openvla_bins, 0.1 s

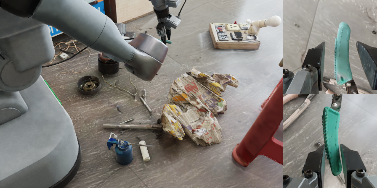R -7 -187 1394, 39 4 92, 92 4 -39, 18. L 123 -256 1410, 20 65 73, -54 70 -47, 36. Camera 1008, -1 -70 -72

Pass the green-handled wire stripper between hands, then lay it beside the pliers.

128 128 128 128 128 128 0 128 128 128 128 128 127 0
